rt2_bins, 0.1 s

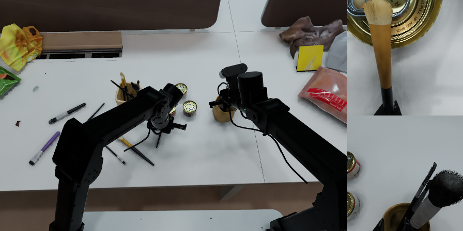R 434 -172 137, 69 22 -69, 27 -96 -3, 17. L 357 46 27, 13 -3 -99, -28 -96 -1, 6. Camera -10 7 849, 45 0 -89, -1 -100 0

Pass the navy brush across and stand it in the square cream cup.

0 115 123 138 128 128 128 202 129 128 144 128 127 128 255
